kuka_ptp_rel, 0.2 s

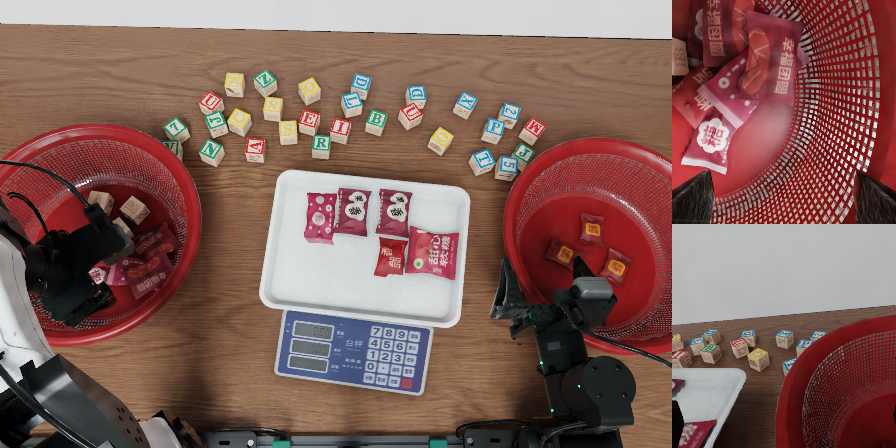R joints 3 0 2 -6 -1 5, 240 -237 186, 100 6 -7, 5 -100 -9, 100. L joints 36 89 68 -71 13 86, 228 371 132, 11 -21 -97, -76 -65 5, 67. Camera 27 70 913, 35 -4 -94, -1 -100 4

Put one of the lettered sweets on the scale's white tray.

R: GRIP(100.4)
L: PTP_REL {A1 -0.12, A2 0.06, A3 0.04, A4 -0.17, A5 0.21, A6 0.02}
L: GRIP(67.6)
